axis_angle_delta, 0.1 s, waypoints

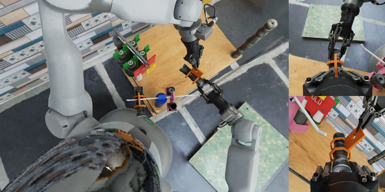R 499 -46 487, 33 86 -39, 77 0 64, 45. L 498 14 568, 0 -50 -87, -100 0 0, 6. Camera 128 8 1257, 16 14 -98, 67 -75 0

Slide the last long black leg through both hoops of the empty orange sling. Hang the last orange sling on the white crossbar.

right position: 0.0 0.2 -0.1; rotation: 0.41 -0.43 0.81 0.9; gripper: 6.5
left position: 0.0 0.0 0.0; rotation: 0.40 0.72 -0.57 0.1; gripper: 0.0
